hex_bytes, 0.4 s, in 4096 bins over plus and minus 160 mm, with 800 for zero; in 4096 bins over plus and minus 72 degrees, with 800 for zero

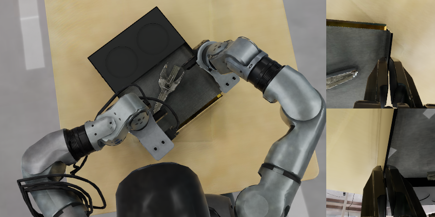R 79 885 266, -24 92 30, -76 1 -64, 3. L -41 888 85, 12 98 -15, -76 0 -65, 3. Camera 968, 0 99 15, 100 0 0

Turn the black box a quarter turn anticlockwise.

6B196B890746802620FFF98F7F787B8CD9B3626FFF
